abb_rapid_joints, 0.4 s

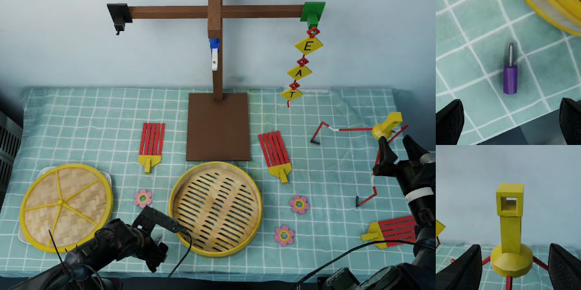R joints -56 76 -31 -75 -61 49, 322 -415 255, 99 8 -14, 8 -100 -2, 50. L joints -45 65 -26 -1 49 -17, 112 185 74, 7 -3 -100, -47 -88 -1, 74. Camera 0 -10 949, 41 1 -91, 0 -100 -1
T_ROB_R: MoveAbsJ [-55.7,75.6,-30.7,-75.0,-61.0,48.6], vmax, fine, tool0;
T_ROB_R: g_MoveTo 50.4;
T_ROB_L: MoveAbsJ [-44.5,64.7,-26.0,-1.1,49.0,-16.9], vmax, fine, tool0;
T_ROB_L: g_MoveTo 73.6;

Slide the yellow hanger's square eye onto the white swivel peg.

T_ROB_R: MoveAbsJ [-48.7,81.9,-32.9,-65.3,-60.2,40.7], vmax, fine, tool0;
T_ROB_R: g_MoveTo 49.5;
T_ROB_L: g_MoveTo 73.9;
